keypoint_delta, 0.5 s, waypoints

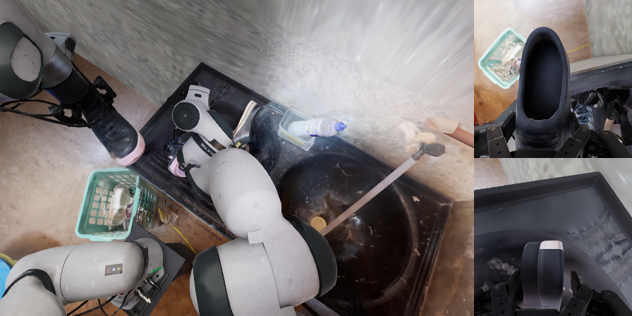R -134 766 481, -3 83 55, 84 -27 46, 74. L -380 541 327, 1 100 0, 73 0 69, 77. Camera 1572, 1 94 35, 100 -1 0

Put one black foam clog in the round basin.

R498501501559481534443518471 L500500500471500473529500527
